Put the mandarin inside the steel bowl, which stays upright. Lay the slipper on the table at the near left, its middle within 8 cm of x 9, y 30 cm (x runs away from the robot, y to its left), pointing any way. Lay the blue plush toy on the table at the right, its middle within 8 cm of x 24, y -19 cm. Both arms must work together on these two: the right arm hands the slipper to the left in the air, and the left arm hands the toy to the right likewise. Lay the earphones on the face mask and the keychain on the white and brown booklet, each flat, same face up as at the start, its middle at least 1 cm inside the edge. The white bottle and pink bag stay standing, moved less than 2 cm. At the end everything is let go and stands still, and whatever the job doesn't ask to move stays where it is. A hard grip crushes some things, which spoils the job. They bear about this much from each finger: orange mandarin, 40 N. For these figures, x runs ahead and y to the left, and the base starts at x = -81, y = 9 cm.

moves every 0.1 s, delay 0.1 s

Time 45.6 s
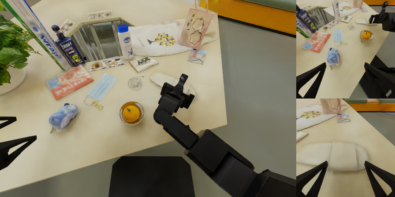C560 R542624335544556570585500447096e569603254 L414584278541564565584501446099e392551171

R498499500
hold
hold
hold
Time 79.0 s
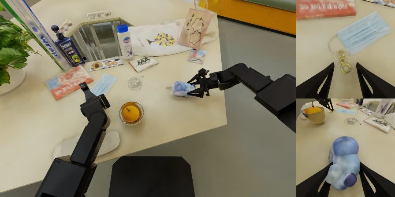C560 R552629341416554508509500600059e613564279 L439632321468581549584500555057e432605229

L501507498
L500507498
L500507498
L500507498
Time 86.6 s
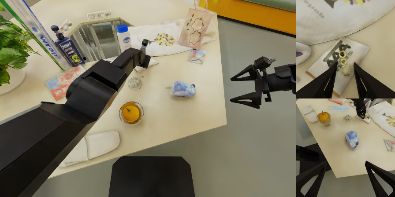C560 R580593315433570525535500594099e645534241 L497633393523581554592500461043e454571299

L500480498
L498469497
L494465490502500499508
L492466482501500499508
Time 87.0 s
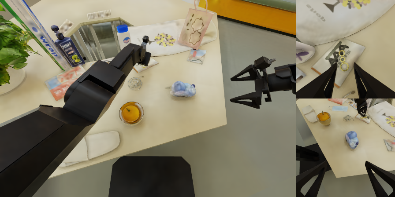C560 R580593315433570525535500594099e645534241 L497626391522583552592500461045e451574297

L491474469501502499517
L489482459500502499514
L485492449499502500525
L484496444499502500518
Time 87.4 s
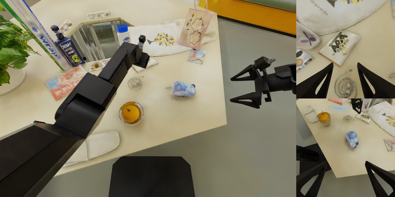C560 R580593316433570525535500594099e645534241 L492621375521586547591500459070e441584285

L487501451499502500520
L489504460500502500512
L494511477500501500509
L496516488
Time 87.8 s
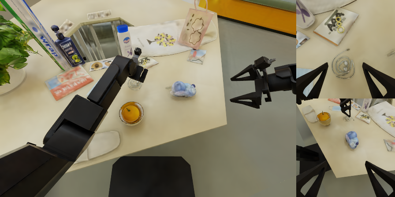C560 R580593316433570525535500594099e645534241 L487625359521587545591500458091e435592274

L498514495
L497512496
L497508497
L498506496
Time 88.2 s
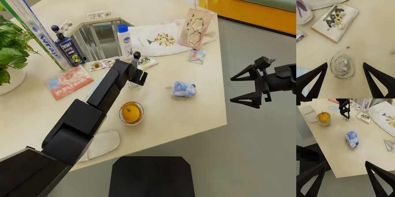C560 R580593316433570525535500594099e645534241 L487627359522586546591499458092e434593271

L498504496
L499504496
L499504496
L499504496
L498503497
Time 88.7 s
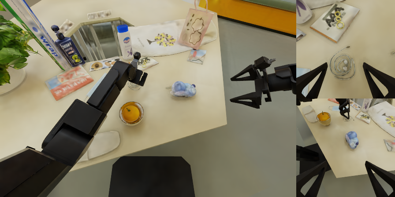C560 R580593316433570525535500594099e645534241 L487628359522587545591499458092e434593271

L498501499
L498500500
L498499500
L498499500
hold
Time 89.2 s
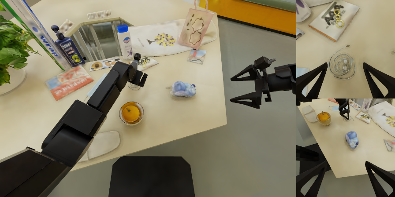C560 R580593316433570525535500594099e645534241 L487629358521587545591499458092e434593271

hold
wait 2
L499501501
L498502501
L496505501
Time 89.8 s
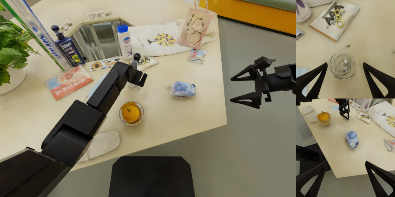C560 R580593316433570525535500594099e645534241 L487629358521587545591500458092e434593271

L495506502
L494507502
L495507502
L496506502
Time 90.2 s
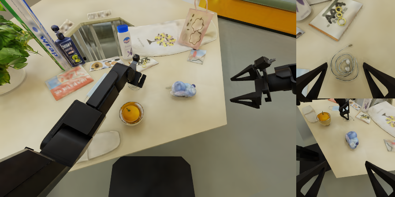C560 R580593316433570525535500594099e645534241 L485631359521587545591500458092e433593271

L498505501
L499506501500500499500
L499507501
L498508499
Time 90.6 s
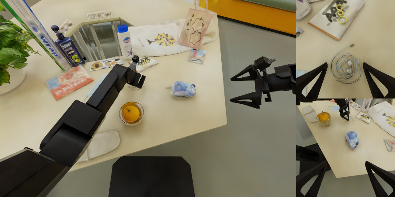C560 R580593316433570525535500594099e645534241 L485634360521586546590500457092e433593271

L499508499
L500508499
L501507499
L501507499
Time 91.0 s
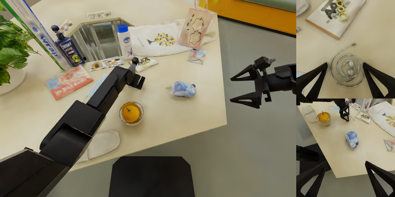C560 R580593316433570525535500594099e645534241 L484636360522586546590500457092e433593271

L501509498
L500500500500500500500
L500500500
L500499500
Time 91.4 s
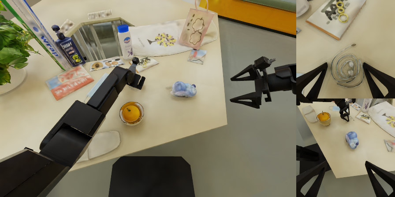C560 R580593315433570525535500594099e645534241 L485636360522585547590500457092e433593271

L500498499
L499497499
L500497499
L499498500500500500495
L500498500500500500495
L499498500500500500490
L500497500500500500490
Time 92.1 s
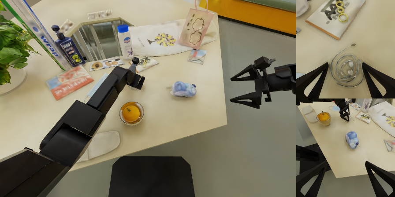C560 R580593316433570525535500594099e645534241 L485636360522586547590500457086e433593271

L499498500500500500490
L499498500501500500490
L500498500501500499490
L501499500500500499490
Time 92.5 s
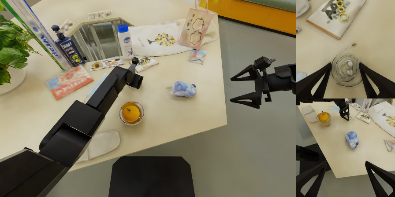C560 R580593316433570525535500594099e645534241 L484636360522586547590501457068e432593271

L501499500500500500490
L501499500500500500490
L501498500500500499490
L501499500500500499490
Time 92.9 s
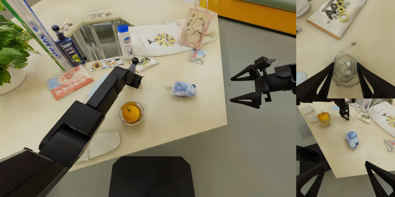C560 R580593316433570525535500594099e645534241 L484636360522586547590501457057e432593270

L501499500500500500490
L501499500500500500490
L501499500500500500490
L501499500500500500495
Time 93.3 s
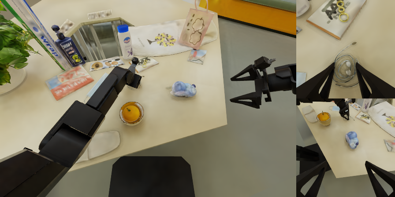C560 R580593316433570525535500594099e645534241 L484636360522586547590501457054e432593270

L501499500500500500495
L501499500500500500495
L501499500500500500505
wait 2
L500496500
L500492500
L500477501
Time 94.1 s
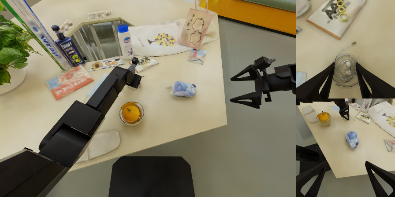C560 R580593316433570525535500594099e645534241 L484635360521586546590501457054e432593270

L502461502
L502440505503500498500
L500429506504500498500
L494427511506498499500
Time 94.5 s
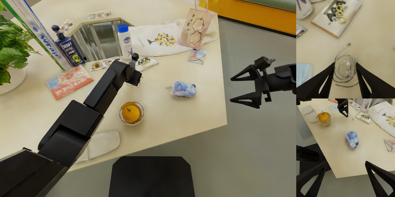C560 R580593316433570525535500594099e645534241 L484625357520588542590500457054e432593271

L490434511506495499500
L474458509504487499500
L460474510503481499500
L445486509502475500500e484495497
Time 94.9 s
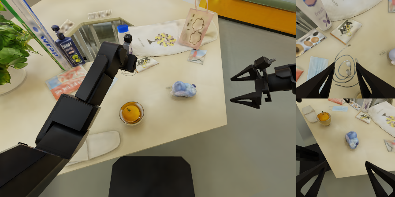C560 R580593316433570525535500594099e645534241 L478606360516586548595499470054e430590274

L439491509502472501500e483494497
L444500501502479502500
L454509495501486500500
L461523485500492501500
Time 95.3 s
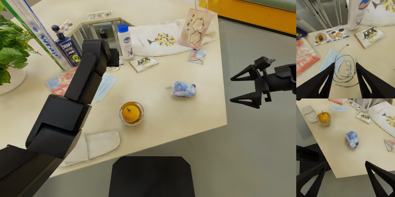C560 R580593316433570525535500594099e645534241 L455606362499586552600499504054e424590270

L464527481500496501500
L470528480
L474527482
L481529486e486500479
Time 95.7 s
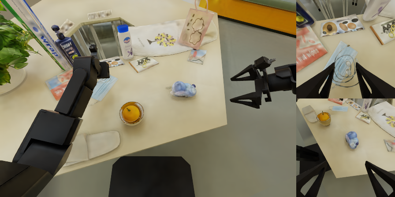C560 R580593316433570525535500594099e645534241 L444617355496586552600500508054e419593260

L483533489e490500483
L486533492
L491534492497499501500
L494522495
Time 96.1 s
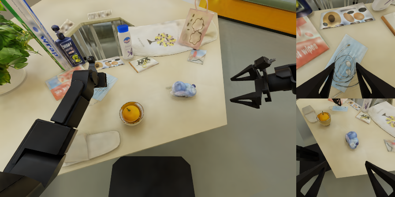C560 R580593316433570525535500594099e645534241 L438630352495585553600501508054e415594253

L497513498
L500504501
L501503500
hold
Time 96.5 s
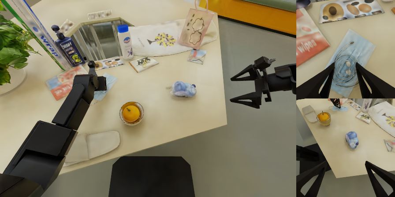C560 R580593316433570525535500594099e645534241 L437632351494585552600501509054e415594252

hold
hold
hold
hold
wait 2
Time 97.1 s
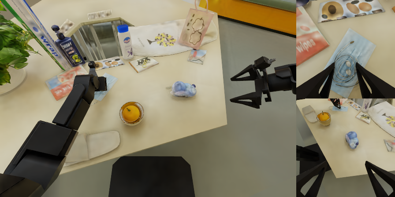C560 R580593316433570525535500594099e645534241 L437633351494585552600501509054e416594252

L500498501
L500498501
hold
L500499500500500500525
L500499500500500500525
L500499500500500500516
